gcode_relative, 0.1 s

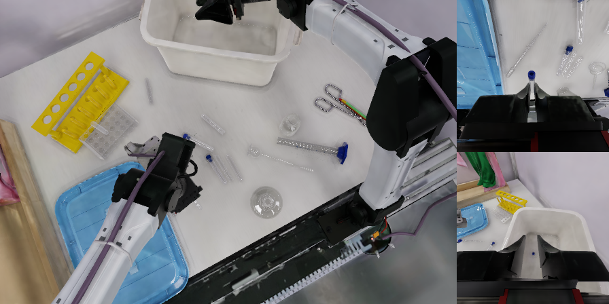R 539 -170 220, 49 85 -19, 87 -50 -2, 27. L 225 37 60, 14 -9 -99, 16 -98 11, 10. Camera 141 -27 741, 19 -9 -98, -47 -88 -1

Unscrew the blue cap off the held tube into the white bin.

T1 G91 G1 X-10.0 Y6.0 Z6.2 A0.3 B-0.2 C-0.8 S28.3
T2 G91 G1 X3.0 Y-0.6 Z2.7 A-0.7 B-3.3 C-1.9 S0.0
